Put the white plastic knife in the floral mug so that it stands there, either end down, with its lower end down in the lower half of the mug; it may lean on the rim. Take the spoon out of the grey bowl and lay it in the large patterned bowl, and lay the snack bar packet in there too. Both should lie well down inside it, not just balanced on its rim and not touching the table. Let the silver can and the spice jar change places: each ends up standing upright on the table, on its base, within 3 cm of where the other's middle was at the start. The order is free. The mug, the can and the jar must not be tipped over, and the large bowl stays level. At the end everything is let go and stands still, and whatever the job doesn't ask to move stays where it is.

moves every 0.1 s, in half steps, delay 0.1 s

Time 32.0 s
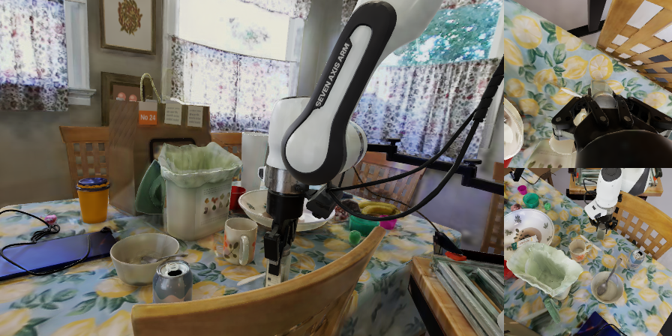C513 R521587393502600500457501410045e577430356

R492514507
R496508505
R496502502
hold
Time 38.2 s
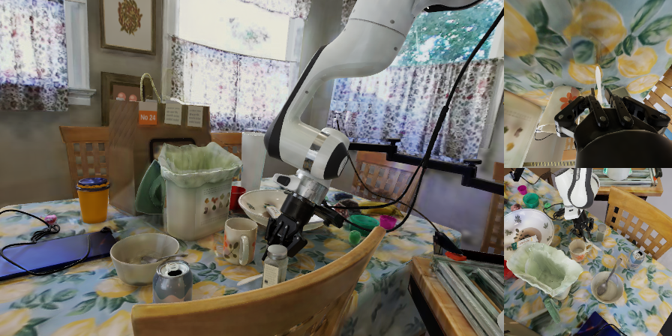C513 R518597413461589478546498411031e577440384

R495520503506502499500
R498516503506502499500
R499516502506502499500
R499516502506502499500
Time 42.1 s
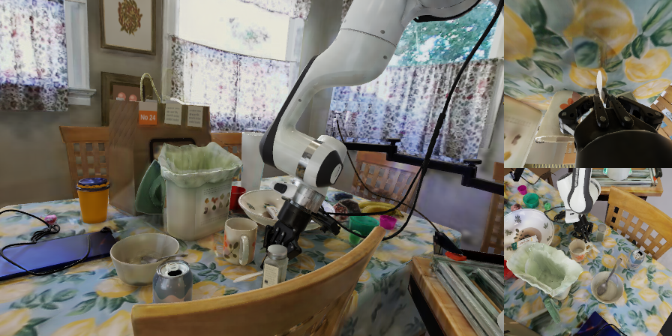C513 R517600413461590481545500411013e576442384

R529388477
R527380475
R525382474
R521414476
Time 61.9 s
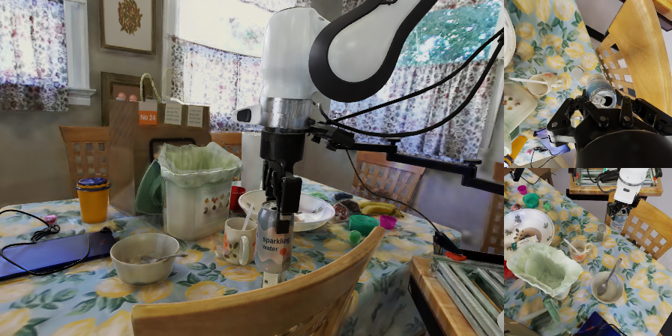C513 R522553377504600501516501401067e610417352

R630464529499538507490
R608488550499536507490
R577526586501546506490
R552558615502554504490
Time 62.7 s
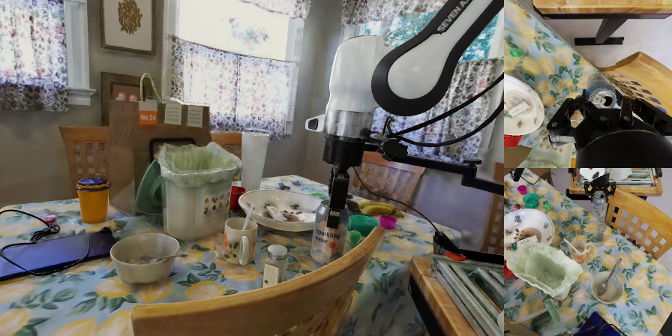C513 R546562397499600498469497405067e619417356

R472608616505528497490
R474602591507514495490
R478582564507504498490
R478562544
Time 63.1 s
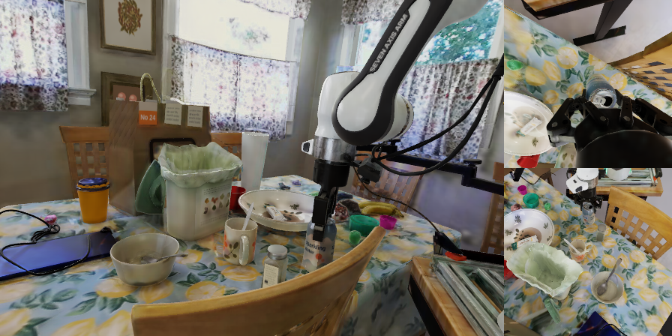C513 R545575408501600498457499410067e599420360

R480544535
R481532531
R481520531
R482514529
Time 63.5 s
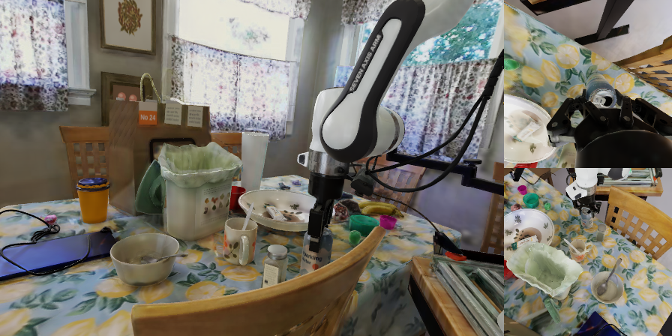C513 R545580409502600499457500410067e592423361

R483510528
R485508526
R485508526
R483508525
R483508525
R483508525
R485508526
R485508526
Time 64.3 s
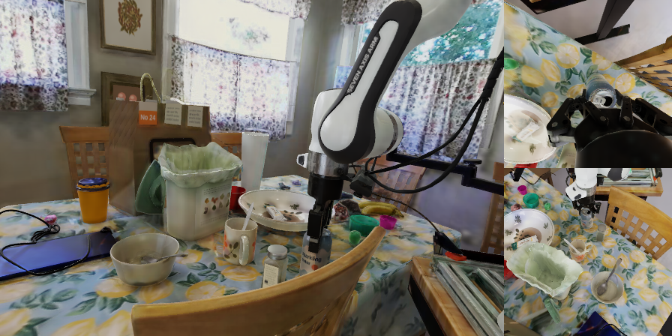C513 R544580409502600499457500410067e591423362

R487508523
R488508519
R490508515
R490506515
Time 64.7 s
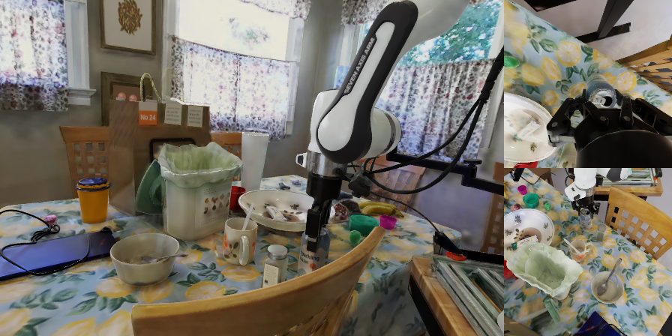C513 R544580410501600500457500410067e590424362

R490506515
R490506515
R490506515
R490506515
R493506515
R494506511
R498504506
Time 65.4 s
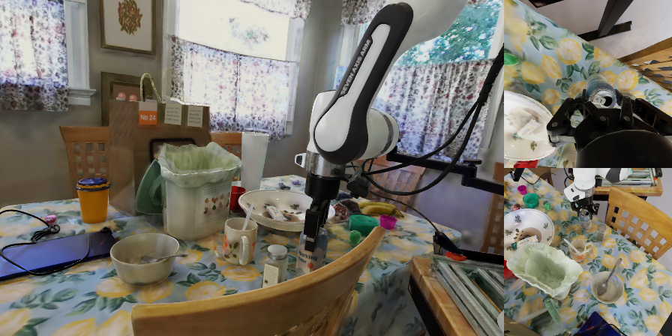C513 R543581412500600500457501409067e589424363

hold
hold
hold
R500500500500500500521
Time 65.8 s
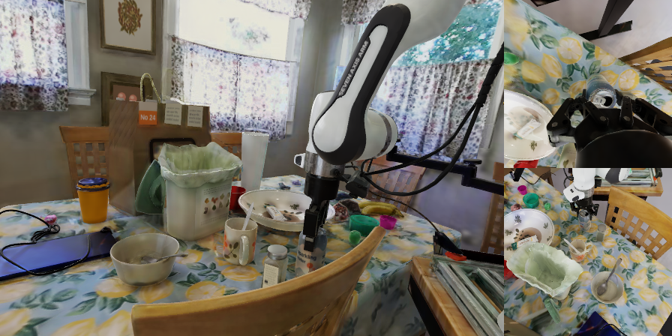C513 R543581412500600500458501409067e589424363

R500498500500500500521
R500498500500500500521
R500498500500500500514
hold
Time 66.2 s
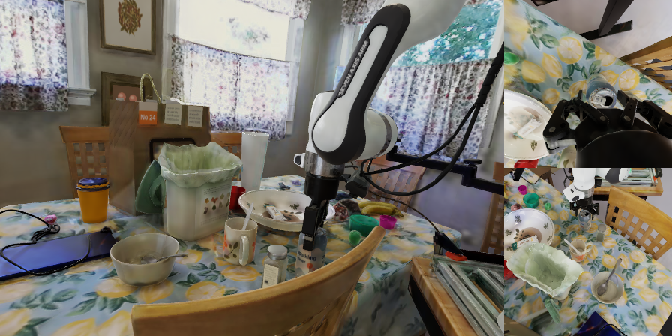C513 R542581412500600501458501409088e589424363

hold
R501480498
R501462498
R501426498
R502392491
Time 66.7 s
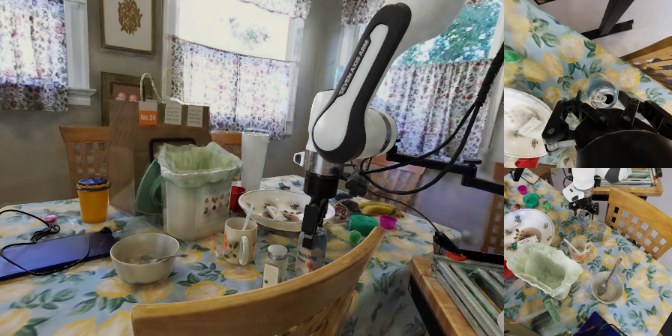C513 R542579414500600502459502409088e592423362

R490398477
R480414461
R449452429496504499500
R422484402498504496500
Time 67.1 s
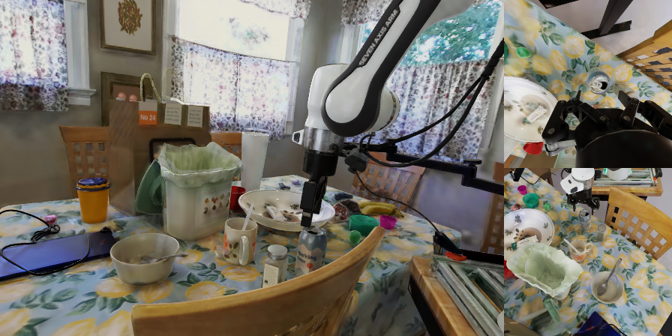C513 R538566412498600501459500409088e600419359

R408506394499504494500
R402516398499504494500
R423518427499506494500
R444516451499508494500
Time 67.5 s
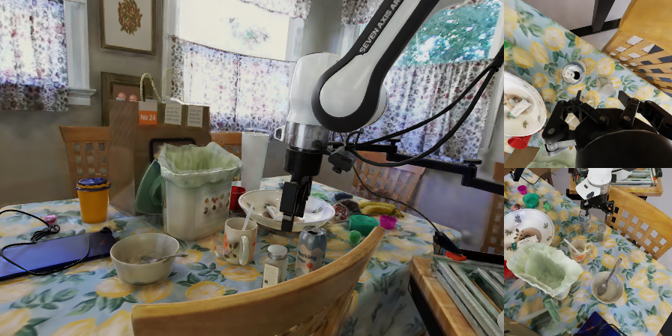C513 R524566397498600501460500408088e598420357

R470512476499508494500
R486508489499508494500
R498504493499506494500
R501502493499506494500
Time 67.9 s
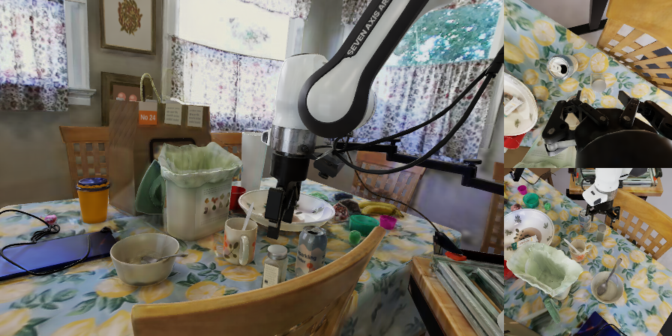C513 R520568395498600501460500408088e594421356

R502500491498506496500
R502500491498506496500
R503500490498506496500
R503500490498506496500
R503500490498506496500
R503500490498506496500
R503500490498506496500
R502500491498506496500
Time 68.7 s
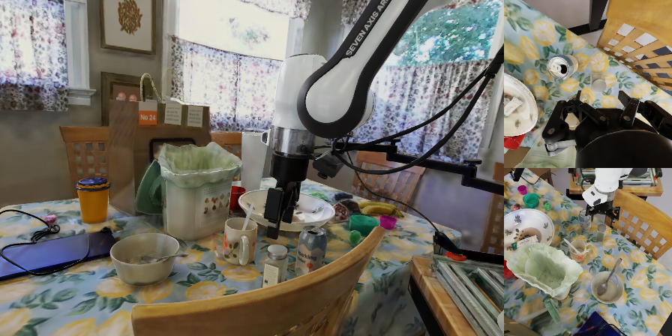C513 R520568395499600501459500409088e594421356

R501500493
hold
hold
hold
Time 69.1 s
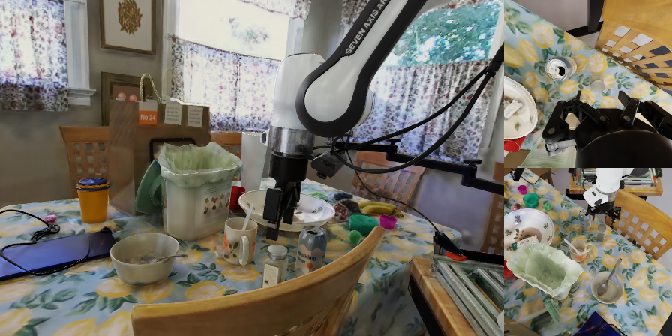C513 R520568394500600500457500410088e594421355

hold
hold
R502522504501500498484
R503544505501500498484
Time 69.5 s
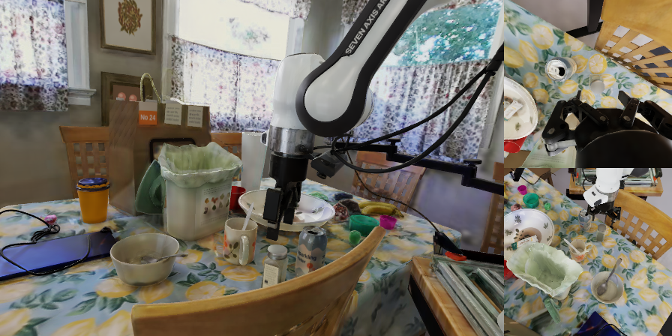C513 R520568394500600500457500410086e592422355

R505580507500498500486
R501610508
R500610510502494501500
R499600514504494501500
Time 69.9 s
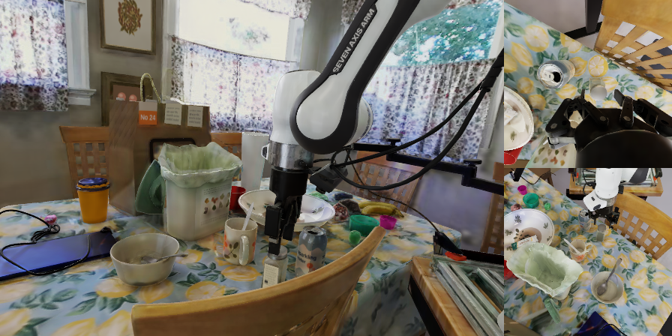C513 R522579393501600499455500411072e585425356

R495570516503494502500
R492546514502494504500
R491522511502494504500
R491508511501494506500
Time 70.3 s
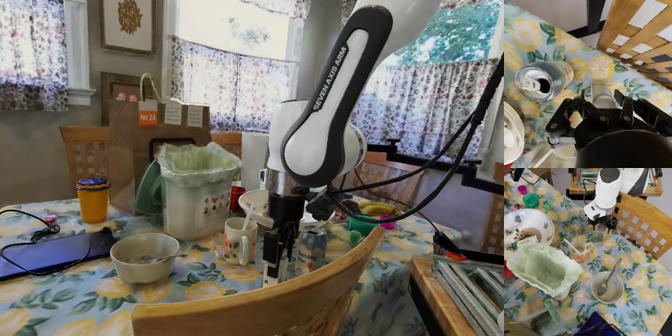C513 R522588394503600500455501411072e576430357

R494502508501494506500
R495500506501494506500
R497500508501494506500
R498500506499494504500
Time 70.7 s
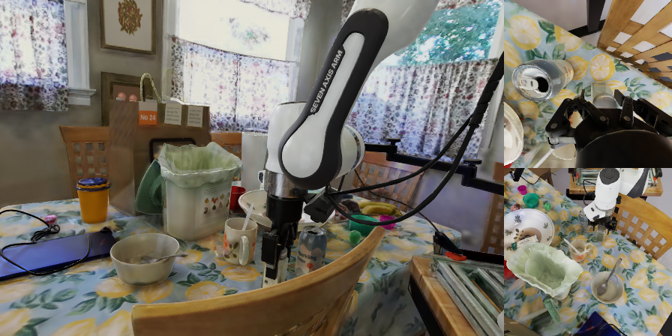C513 R521588394503600500454501411072e575431357

R498500506499494504500
R498500506499494504500
R498500506499494504500
R499500504499494504500
R498500506502494504500
R499500504502494504500
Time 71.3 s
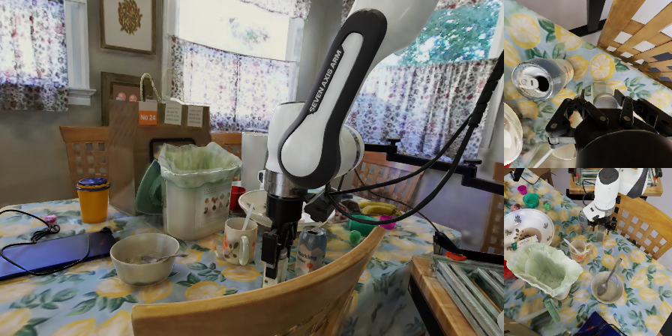C513 R521589395502600500455501411072e575431358

R499500504502494504500
hold
hold
hold
